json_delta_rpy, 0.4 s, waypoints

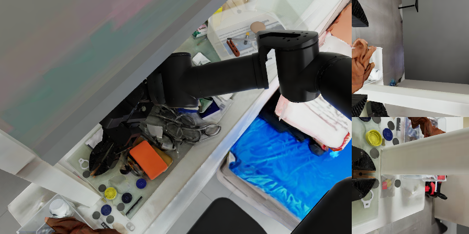R 457 33 18, 0 84 -55, 100 0 0, 13. L 271 232 172, 96 -12 -25, -12 -99 1, 105. Camera 180 36 773, 26 -31 -91, -76 -65 0

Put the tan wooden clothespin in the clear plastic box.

{"right": {"position": {"x": -4.0, "y": -4.5, "z": 34.7}, "rotation": {"roll": 0.2, "pitch": -0.7, "yaw": 0.0}, "grip": 0.00}}
